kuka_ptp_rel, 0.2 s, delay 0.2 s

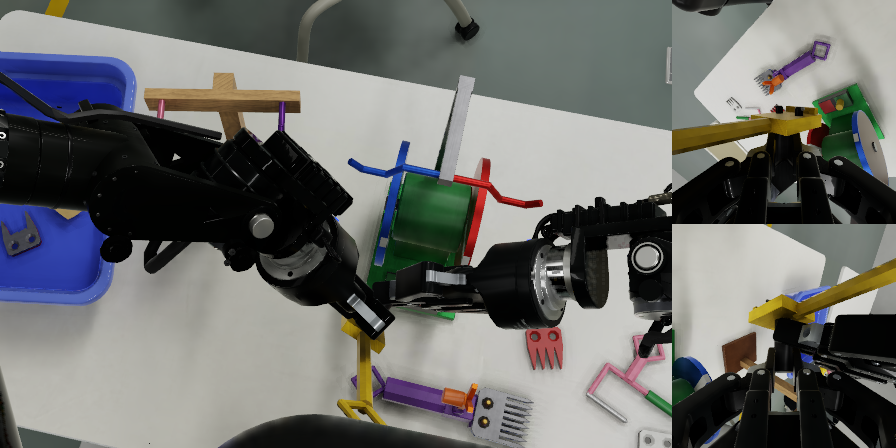R joints 82 -32 -12 90 -30 31 2, 294 34 298, -9 79 -61, -20 58 79, 18. L joints -113 30 25 -109 35 -28 12, 272 47 289, -2 -43 -90, 56 75 -37, 17. Camera 78 32 1034, 35 9 -93, 25 -97 0

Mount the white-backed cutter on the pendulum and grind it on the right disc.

R: PTP_REL {A1 0.02, A2 0.00, A3 0.04, A4 0.08, A5 0.04, A6 0.11, A7 0.10}
R: GRIP(0.0)
L: PTP_REL {A1 0.04, A2 -0.06, A3 0.01, A4 0.35, A5 0.09, A6 -0.15, A7 -0.16}
L: GRIP(38.6)
